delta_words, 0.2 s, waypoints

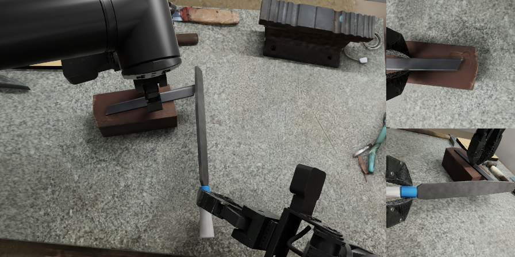R 49 781 141, -60 63 50, 71 70 -4, 19. L -57 776 337, 1 100 0, -26 0 97, 21. Camera 855, 3 94 33, 100 -3 0

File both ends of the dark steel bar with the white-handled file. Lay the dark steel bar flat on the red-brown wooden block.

R left 1 tipaway 0 close 19 L left 3 down 2 tipleft 1 close 21
